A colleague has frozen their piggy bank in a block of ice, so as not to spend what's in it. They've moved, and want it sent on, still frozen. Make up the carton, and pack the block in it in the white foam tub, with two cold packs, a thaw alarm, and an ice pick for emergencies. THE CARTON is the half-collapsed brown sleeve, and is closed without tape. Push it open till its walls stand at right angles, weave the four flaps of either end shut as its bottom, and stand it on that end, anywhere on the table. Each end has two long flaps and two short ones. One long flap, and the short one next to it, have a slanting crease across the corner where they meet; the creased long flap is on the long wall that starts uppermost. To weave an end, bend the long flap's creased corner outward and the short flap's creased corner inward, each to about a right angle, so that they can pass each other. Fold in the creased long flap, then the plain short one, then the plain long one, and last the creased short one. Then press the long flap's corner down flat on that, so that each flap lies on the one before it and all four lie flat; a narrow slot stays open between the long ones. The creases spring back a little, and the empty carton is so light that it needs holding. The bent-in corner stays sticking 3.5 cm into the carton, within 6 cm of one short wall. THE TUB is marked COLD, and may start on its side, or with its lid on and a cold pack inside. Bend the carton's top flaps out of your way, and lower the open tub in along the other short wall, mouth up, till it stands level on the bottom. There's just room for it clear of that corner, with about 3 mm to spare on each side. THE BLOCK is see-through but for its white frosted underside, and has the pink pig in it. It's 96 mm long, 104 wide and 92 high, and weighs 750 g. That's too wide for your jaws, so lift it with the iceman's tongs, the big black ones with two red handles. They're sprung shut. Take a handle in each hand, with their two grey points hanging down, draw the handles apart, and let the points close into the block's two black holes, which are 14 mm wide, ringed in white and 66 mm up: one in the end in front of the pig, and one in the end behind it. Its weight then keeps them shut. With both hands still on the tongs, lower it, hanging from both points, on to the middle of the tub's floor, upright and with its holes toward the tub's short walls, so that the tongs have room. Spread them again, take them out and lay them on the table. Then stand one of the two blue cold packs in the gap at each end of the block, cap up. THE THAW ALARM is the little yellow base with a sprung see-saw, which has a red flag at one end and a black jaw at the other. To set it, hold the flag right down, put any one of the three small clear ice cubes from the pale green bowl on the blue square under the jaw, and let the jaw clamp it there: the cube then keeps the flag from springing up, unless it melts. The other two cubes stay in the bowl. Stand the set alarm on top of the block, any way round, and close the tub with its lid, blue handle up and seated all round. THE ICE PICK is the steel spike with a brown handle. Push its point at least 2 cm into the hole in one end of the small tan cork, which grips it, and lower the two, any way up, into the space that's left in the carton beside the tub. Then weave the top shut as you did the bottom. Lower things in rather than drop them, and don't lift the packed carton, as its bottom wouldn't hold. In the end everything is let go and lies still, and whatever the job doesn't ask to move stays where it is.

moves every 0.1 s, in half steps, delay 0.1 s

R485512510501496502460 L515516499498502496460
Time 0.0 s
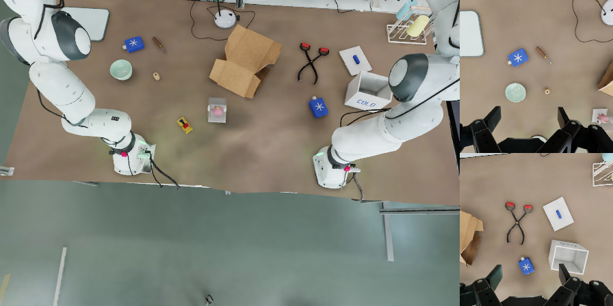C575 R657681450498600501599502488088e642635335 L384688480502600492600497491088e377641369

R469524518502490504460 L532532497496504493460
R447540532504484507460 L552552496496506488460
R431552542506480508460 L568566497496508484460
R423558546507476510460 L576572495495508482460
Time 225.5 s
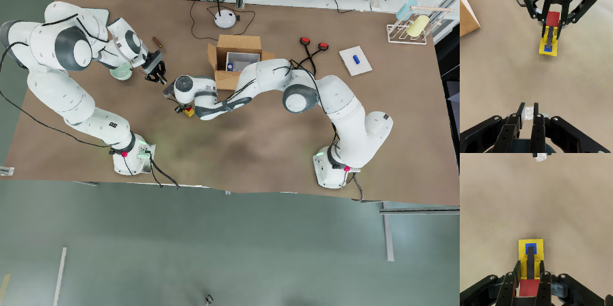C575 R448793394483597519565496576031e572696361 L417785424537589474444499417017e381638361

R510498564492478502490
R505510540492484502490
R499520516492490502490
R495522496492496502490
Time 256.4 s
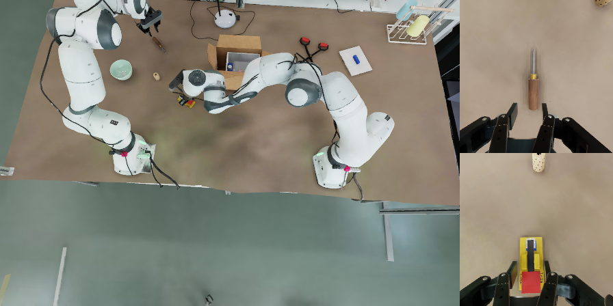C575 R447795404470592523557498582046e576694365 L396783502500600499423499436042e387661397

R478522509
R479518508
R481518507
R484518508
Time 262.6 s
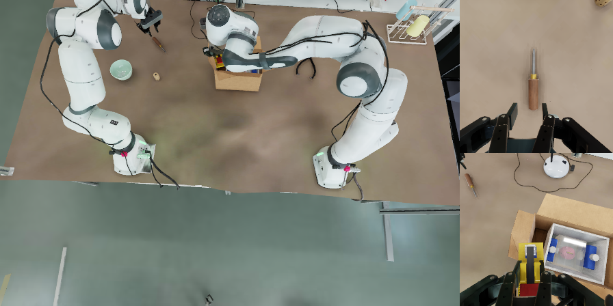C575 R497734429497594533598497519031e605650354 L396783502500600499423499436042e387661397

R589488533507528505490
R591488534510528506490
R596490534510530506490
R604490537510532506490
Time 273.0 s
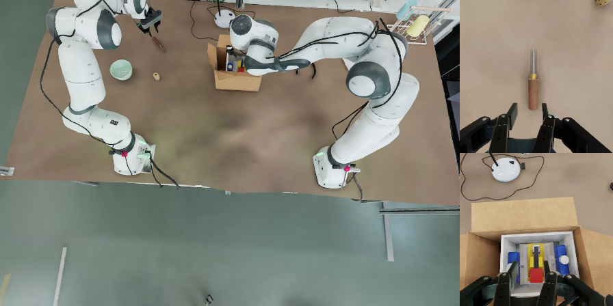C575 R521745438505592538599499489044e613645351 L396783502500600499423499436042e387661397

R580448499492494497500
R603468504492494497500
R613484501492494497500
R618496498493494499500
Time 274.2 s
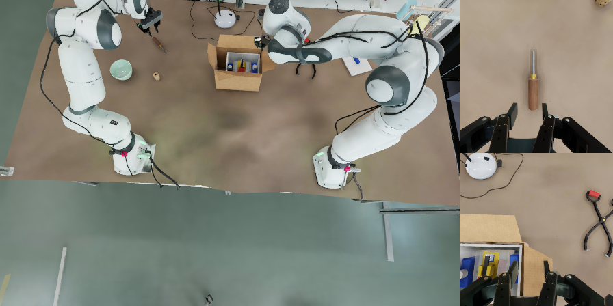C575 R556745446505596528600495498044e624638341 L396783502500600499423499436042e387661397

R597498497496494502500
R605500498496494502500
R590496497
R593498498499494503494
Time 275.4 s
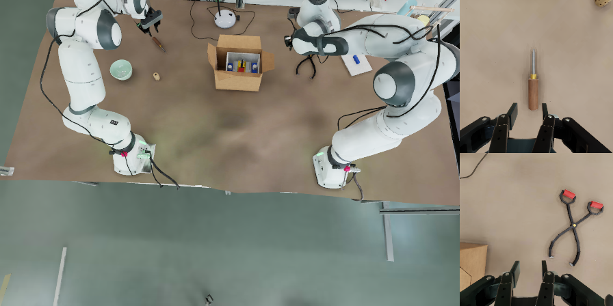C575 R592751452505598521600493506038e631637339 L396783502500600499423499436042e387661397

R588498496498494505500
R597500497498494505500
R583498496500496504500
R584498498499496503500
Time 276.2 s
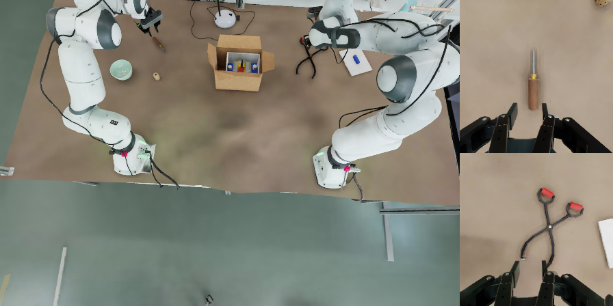C575 R616754456505599516599493512038e635637340 L396783502500600499423499436042e387661397

R582510503497496504500
R591514507496494505500
R575514507496494505500
R577514510496494505500
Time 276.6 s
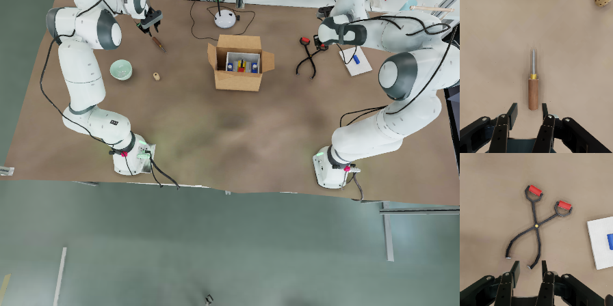C575 R628756457505599514599493515038e637637341 L396783502500600499423499436042e387661397

R580512516496494505500
R586512519496494505500
R573508516496496506500
R576510517496496505500
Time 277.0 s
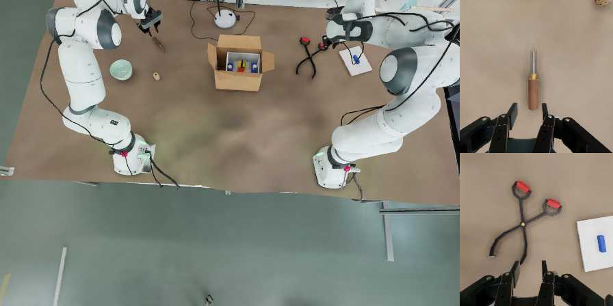C575 R640758459504599512598494518038e639638345 L396783502500600499423499436042e387661397

R580510516494496505500
R587512516494494505500
R574508514494496505500
R577508515496496505500
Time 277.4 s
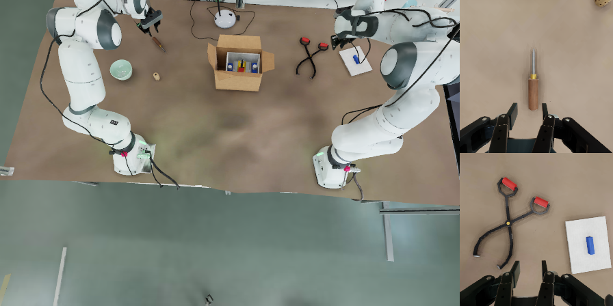C575 R652761461504599510598494520038e641640349 L396783502500600499423499436042e387661397

R580510516494494505500
R587510516494494505500
R573506515494496505500
R578508516496496505500
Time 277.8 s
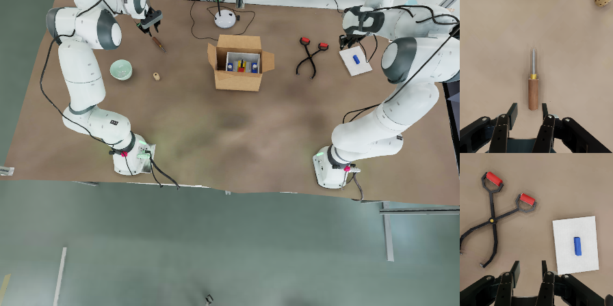C575 R663763463504600507597495523038e644642353 L396783502500600499423499436042e387661397

R579508518496494505500
R588510518494494505500
R573508515496496506500
R578510516496496506500
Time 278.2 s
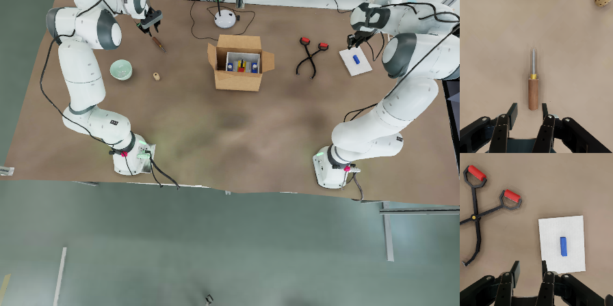C575 R675765465504600504597495526038e647645358 L396783502500600499423499436042e387661397

R581510517496494506500
R588512518494494505500
R573508515496496505500
R562520516496496506500
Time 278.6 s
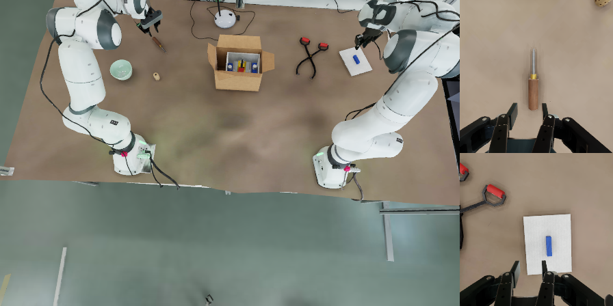C575 R686768467503600502596496528038e651648363 L396783502500600499423499436042e387661397

R548528514498496505500
R539532510498496505500
R536530509498498505500
R530522507
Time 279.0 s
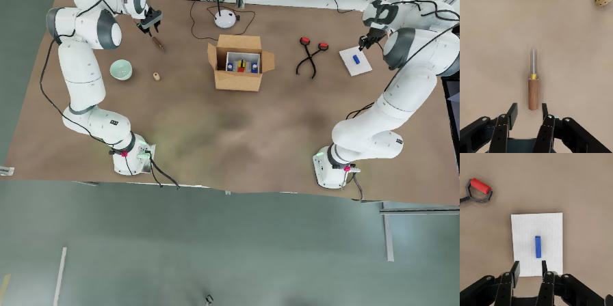C575 R692773469503600500595497530038e654652368 L396783502500600499423499436042e387661397

R523516506
R516512505
R513510503
R511508503
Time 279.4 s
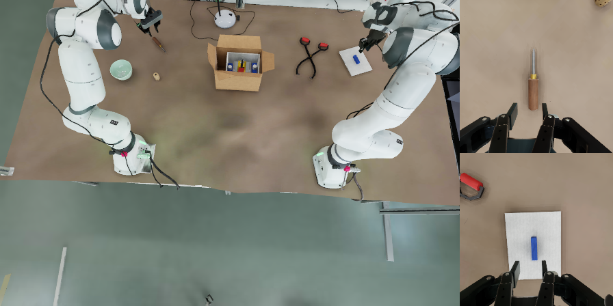C575 R694777469503600498595498530038e656654370 L396783502500600499423499436042e387661397

R512510505505500504500
R512510505505500504500
R513508507505500504500
R513502507506500504500
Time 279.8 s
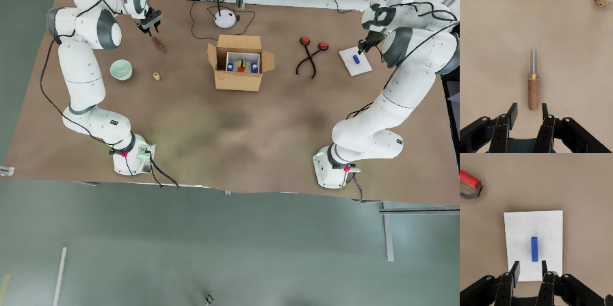C575 R694780469502600497595499530038e656655371 L396783502500600499423499436042e387661397

R513498507506500504500
R512494505506500504500
R511492503506500504500
R511490503506500504500
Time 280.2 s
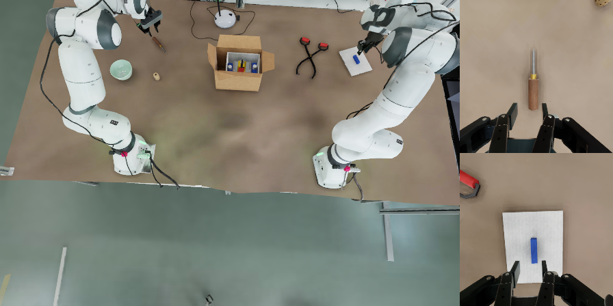C575 R694780469502600498595498530038e656656372 L396783502500600499423499436042e387661397

R511492503506500504500
R511492503505500504500
R510492502505500504500
R510492502505500504500
R510492502505500504500
R508492503505500504500
R508492503505500504500
R510492502
R508492503
R506492504
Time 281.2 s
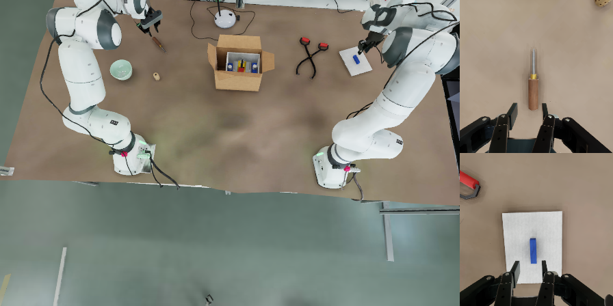C575 R694780469501600499595499530038e656656372 L396783502500600499423499436042e387661397

R505494502
R504494500
R504496500
R504496500
R504496500
R504496500
R504496500
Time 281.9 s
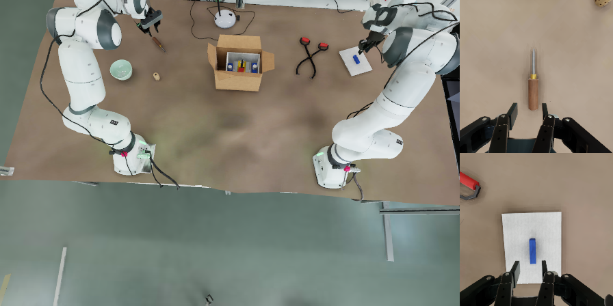C575 R695780469501600499595500530038e657656372 L396783502500600499423499436042e387661397

R504496500
R502496499
R499496498
R497496499
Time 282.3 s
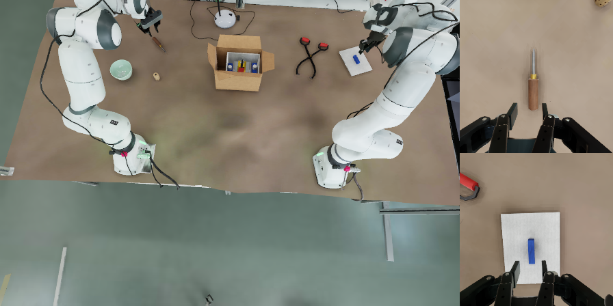C575 R695780470501600500595500530038e657656372 L396783502500600499423499436042e387661397

R497496499
R497514499
R495532498
R495554498
R493574499
R492580497
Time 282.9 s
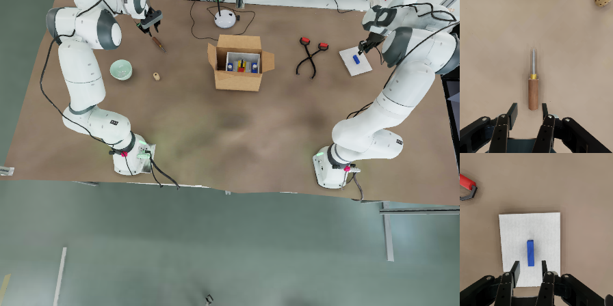C575 R696786470501600500595499530038e658658374 L396783502500600499423499436042e387661397

R492576497
R492562497
R490546498
R491534500
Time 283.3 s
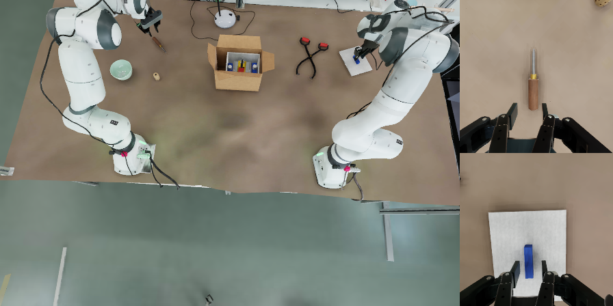C575 R696795469501600500595499530038e659662377 L396783502500600499423499436042e387661397

R489526501
R490518503
R490510503
R490506503
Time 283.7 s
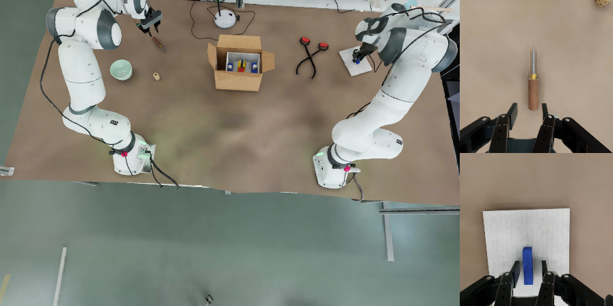C575 R696798469501600500595499530038e659663378 L396783502500600499423499436042e387661397

R490504503
R490504503
R490504503
R490504503501500502462
R494504501500500500462
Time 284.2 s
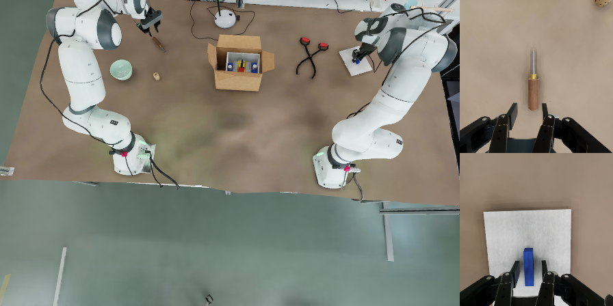C575 R695798470501600500595499531036e659664379 L396783502500600499423499436042e387661397

R497502499500500500464
R495506496500500500479
R497506495498500501485
R497506495498500501485
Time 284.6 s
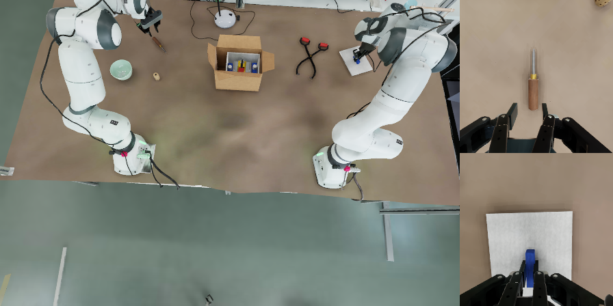C575 R695797470501600501595499531014e659663378 L396783502500600499423499436042e387661397

R497506495498500501485
R497506495
R497506495
R497506495
R497506495
R497506495
R497506495
R497484495
R497460495
R482430491498496501490
R466398486498492501490
R441392476497486499490
R425400467497482499490
R411418453496478497490
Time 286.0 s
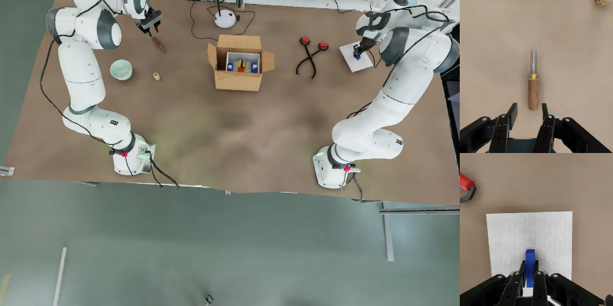C575 R689787472499600502594500535014e657659375 L396783502500600499423499436042e387661397

R435446452495482496490
R436454449496482493490
R436456449496480493490
R428450451496476493490
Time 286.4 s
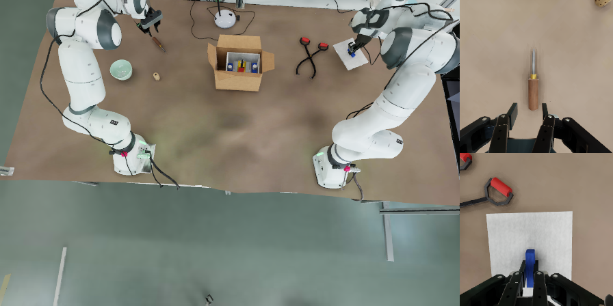C575 R677782469497600501591502542014e653653369 L396783502500600499423499436042e387661397

R444454457498480492490
R442450456497480490490
R440448452497478490490
R430446450497476490490
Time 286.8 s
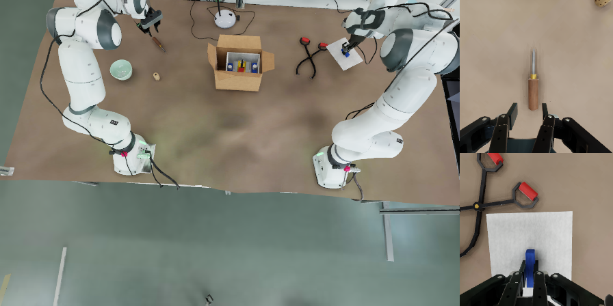C575 R666778467497600502587502550014e649649365 L396783502500600499423499436042e387661397

R446452456497480490490
R444450452497480490490
R442448453497478490490
R434446450498476492490
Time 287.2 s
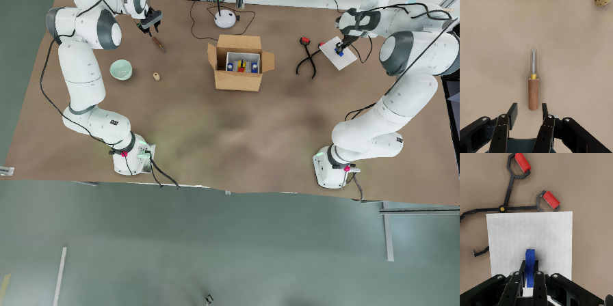C575 R655773464497600502581501558014e646646361 L396783502500600499423499436042e387661397

R448454455498480492490
R447452453497480490490
R442450453497480490490
R435448452497476490490
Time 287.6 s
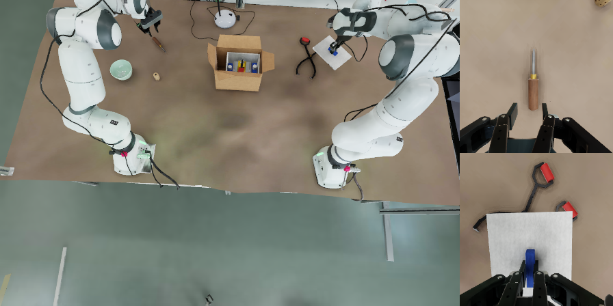C575 R644769461497600501576502565014e643643356 L396783502500600499423499436042e387661397

R451454457497480490490
R449452457499480489490
R448452455500480491490
R439450455500478491490
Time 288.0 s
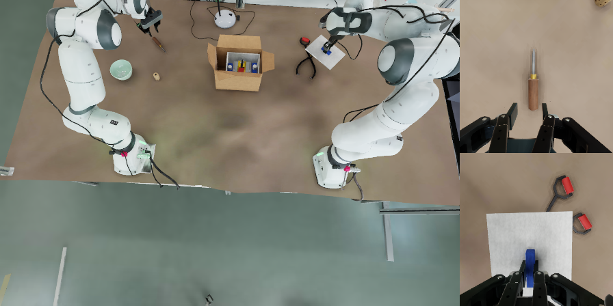C575 R633764459497600501569502572014e640641353 L396783502500600499423499436042e387661397

R454456458500482491490
R450454458500480491490
R447452457500480491490
R437450456498478492490
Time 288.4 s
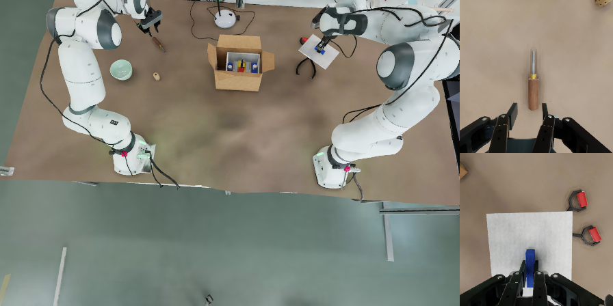C575 R623760456497600501562501578014e638640349 L396783502500600499423499436042e387661397

R452456459498482492490
R450454458500482491490
R446452460501480493490
R437450460501478493490
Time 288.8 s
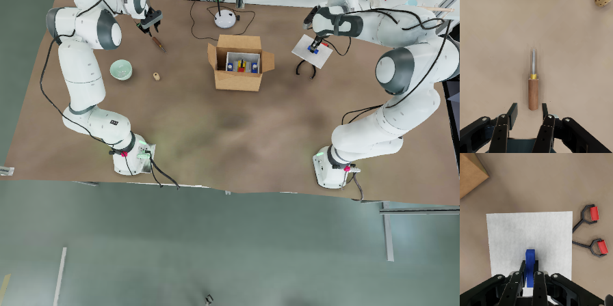C575 R612756453497600501555501584015e635639346 L396783502500600499423499436042e387661397

R452456464501482493490
R450454463501482493490
R446452465499482494490
R437448465499478494490
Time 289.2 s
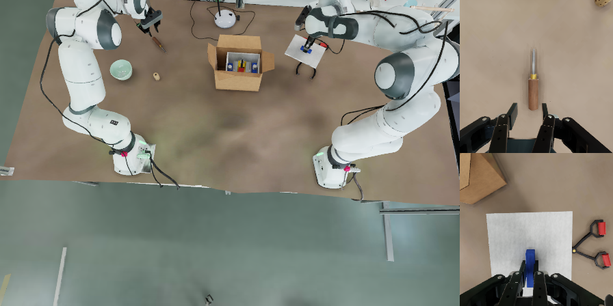C575 R601752449498600501546500589015e633638343 L396783502500600499423499436042e387661397

R451452471499484494490
R445450472500482496490
R443450471500482496490
R433446469500480496490
